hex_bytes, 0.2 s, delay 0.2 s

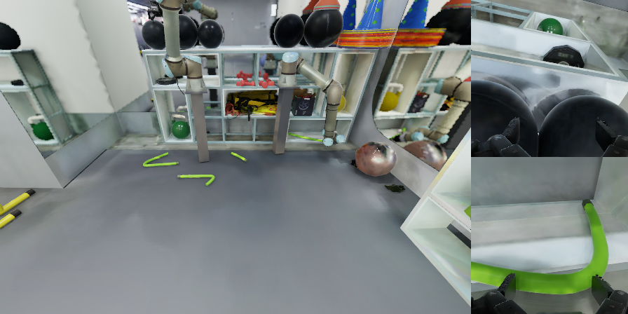R 978 954 1790, 15 53 83, 98 0 -18, 88. L -591 -75 1835, -9 87 48, -99 -1 -17, 88. Camera 971, 0 54 84, 100 1 0

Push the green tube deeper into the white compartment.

84183886A83C8157E200C800800800800800800000
